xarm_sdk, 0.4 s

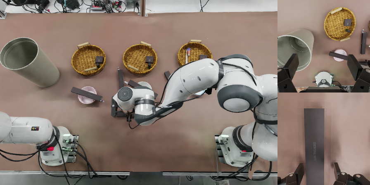R 156 93 14, 0 0 -100, 100 4 0, 60. L 536 525 501, 0 -2 -100, -2 -100 2, 87. Camera -93 26 1054, 35 1 -94, 0 -100 -1
right.set_servo_cartesian([156.1, 93.2, 13.8, 180.0, -0.2, 92.0])
right.set_gripper_position(583)
left.set_servo_cartesian([536.0, 524.7, 500.6, 178.7, -0.2, -1.0])
left.set_gripper_position(844)

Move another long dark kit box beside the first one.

right.set_servo_cartesian([155.0, 91.2, 14.5, 180.1, -0.1, 92.0])
right.set_gripper_position(586)
left.set_gripper_position(850)
